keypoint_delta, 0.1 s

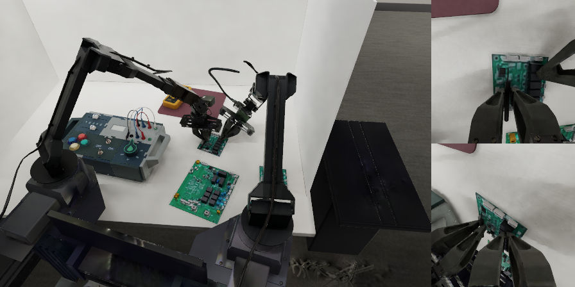R 26 795 795, -61 74 -27, 79 58 -21, 0. L -39 795 787, 19 98 9, 92 -14 -38, 7. Camera 819, 0 72 69, 100 0 0

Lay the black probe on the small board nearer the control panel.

R500503500500500500500500500 L506501501497499504510497499
